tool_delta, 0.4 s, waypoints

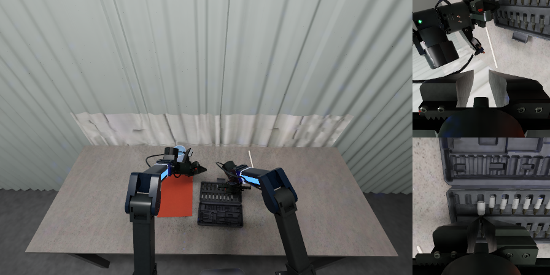R 141 969 469, 0 99 12, -100 -1 5, 6. L -12 817 513, 86 46 21, -51 82 28, 22. Camera 1016, 0 74 67, 100 0 0

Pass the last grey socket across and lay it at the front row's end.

R500497515501499501494 L501500500500500500499
